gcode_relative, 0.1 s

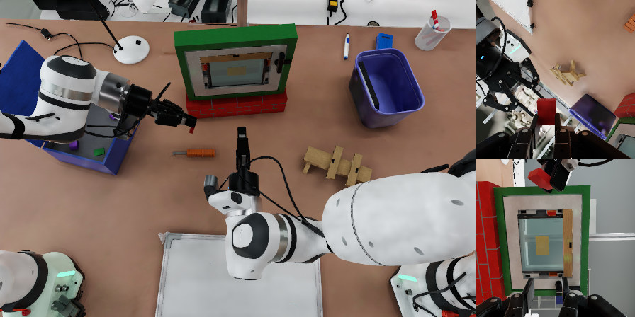R 354 -8 233, 100 4 1, -1 0 100, 38. L 386 126 241, -18 -92 -35, 76 10 -65, 21. Camera 0 2 927, 38 0 -93, 1 -100 1

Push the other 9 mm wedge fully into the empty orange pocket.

T1 G91 G1 X0.0 Y0.0 Z0.0 A0.0 B0.0 C0.0 S37.8
T2 G91 G1 X1.2 Y-7.2 Z0.5 A-1.0 B3.2 C2.0 S0.0
